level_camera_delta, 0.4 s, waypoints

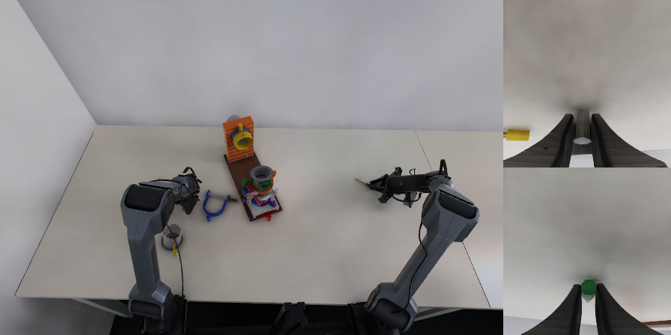R 453 911 547, -53 75 39, -59 0 -81, 10. L -334 909 484, -64 75 17, -31 -5 -95, 13. Camera 929, 0 82 57, 100 0 0

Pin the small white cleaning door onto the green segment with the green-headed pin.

R491470502502496498490 L510472501500503500487
